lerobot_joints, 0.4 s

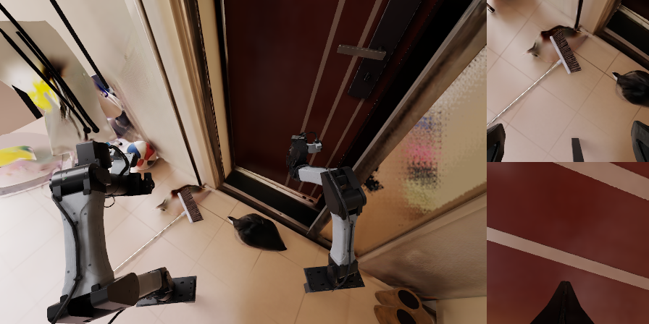R joints 11 121 74 51 40 68, 580 -306 603, 88 -47 4, -12 -32 -94, 0. L joints 13 76 99 -85 6 11, 270 369 703, 49 1 -87, 3 -100 1, 98. Camera -91 27 1242, 63 -3 -78, -7 -100 -1
{"right_j1.pos": 10.9, "right_j2.pos": 121.3, "right_j3.pos": 73.8, "right_j4.pos": 50.6, "right_j5.pos": 39.6, "right_j6.pos": 68.1, "right_grip.pos": 0, "left_j1.pos": 13.4, "left_j2.pos": 76.0, "left_j3.pos": 99.4, "left_j4.pos": -84.6, "left_j5.pos": 6.4, "left_j6.pos": 10.9, "left_grip.pos": 100}

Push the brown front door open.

{"right_j1.pos": 11.4, "right_j2.pos": 123.3, "right_j3.pos": 72.3, "right_j4.pos": 49.6, "right_j5.pos": 41.7, "right_j6.pos": 70.2, "right_grip.pos": 0, "left_j1.pos": 13.4, "left_j2.pos": 76.0, "left_j3.pos": 99.4, "left_j4.pos": -84.6, "left_j5.pos": 6.4, "left_j6.pos": 10.9, "left_grip.pos": 100}
